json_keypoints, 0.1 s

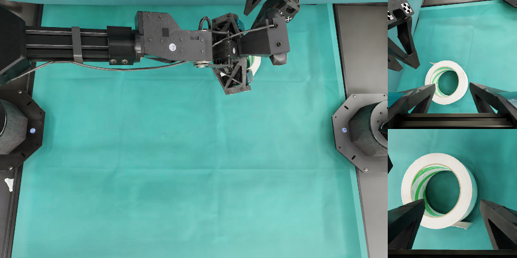R 250 -139 135, -33 52 -79, 95 17 -28, 53. L 146 -116 137, 33 -51 -80, -94 -20 -26, 53. Camera -133 9 680, 21 -3 -98, 0 -100 3
{"right": {"points": [289.6, -200.9, 229.5, 216.1, -144.8, 144.8, 284.8, -132.5, 124.5]}, "left": {"points": [106.3, -55.7, 232.6, 111.4, -123.6, 127.2, 180.3, -109.2, 146.6]}}

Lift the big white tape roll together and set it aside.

{"done": true}
